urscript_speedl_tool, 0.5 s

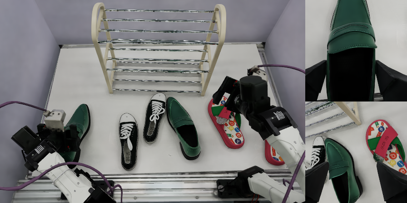R 265 713 424, -5 60 80, 93 33 -19, 88. L -343 836 320, 7 66 75, 100 -4 -6, 81. Camera 952, -1 87 50, 100 1 0

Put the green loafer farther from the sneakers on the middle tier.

speedl(in_tool([0.000, 0.000, 0.000, 0.00, 0.00, 0.00]), a=5) # right
rq_move(0) # right
speedl(in_tool([0.115, 0.191, -0.047, -0.07, 0.05, 0.08]), a=5) # left
rq_move(139) # left
